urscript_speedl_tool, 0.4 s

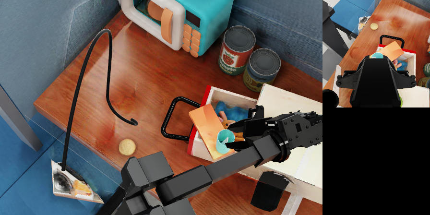R 130 726 269, -62 76 19, 17 -11 98, 23. Camera 915, 0 91 41, 100 0 0

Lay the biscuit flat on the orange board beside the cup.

speedl(in_tool([0.079, 0.007, -0.022, -0.02, -0.17, 0.14]), a=5)
rq_move(131)
